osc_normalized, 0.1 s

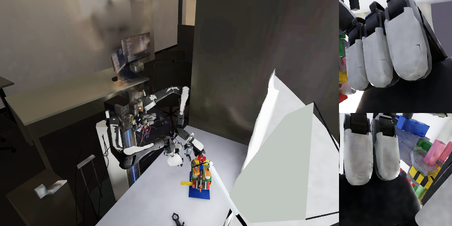R 311 104 139, 25 94 -23, -27 29 92, 89, tips 28 131 77, 32 16 84, 22 77 10, 38 76 -3, 52 74 -17. L 397 130 75, 28 -80 -53, 89 42 -16, 29, tips 32 -96 75, 33 -40 76, 21 -71 12, 35 -70 -1, 51 -70 -13. Camera 782 -809 1092, -45 72 -53, 85 53 0

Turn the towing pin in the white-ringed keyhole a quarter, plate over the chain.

[0.050, -0.058, 0.030, -0.022, -0.041, 0.013, -0.99, 0.000, 0.000, 0.000, 0.000, 0.000, 0.000, 0.000, 0.000, 0.000, 0.000, 0.000, 0.000, 0.000, 0.000, 0.000, 0.001, 0.003, 0.016, 0.000, 0.000, 0.000, 0.25, 0.000, 0.000, 0.000, 0.000, 0.000, 0.000, 0.000, 0.000, 0.000, 0.000, 0.000, 0.000, 0.000, 0.000, 0.000]
